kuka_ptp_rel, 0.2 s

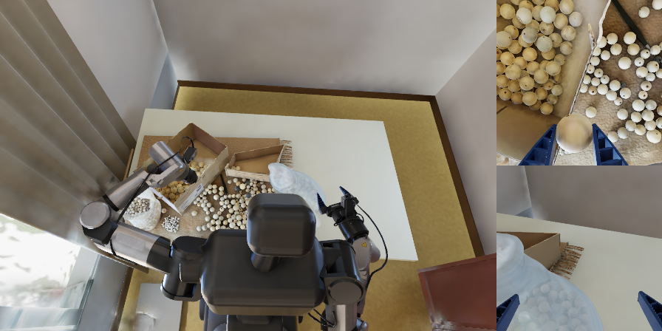R joints 30 -13 -29 -132 96 -46 32, 334 -305 236, 92 29 -28, 31 -95 2, 101. L joints -50 86 -37 -117 -96 -81 -118, 369 307 254, 22 -1 -98, -29 -96 -5, 28. Camera -102 42 1315, 46 0 -89, 2 -100 1

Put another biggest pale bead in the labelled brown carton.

L: PTP_REL {A1 -0.04, A2 0.01, A3 0.00, A4 -0.15, A5 -0.06, A6 -0.10, A7 -0.09}
L: GRIP(22.2)
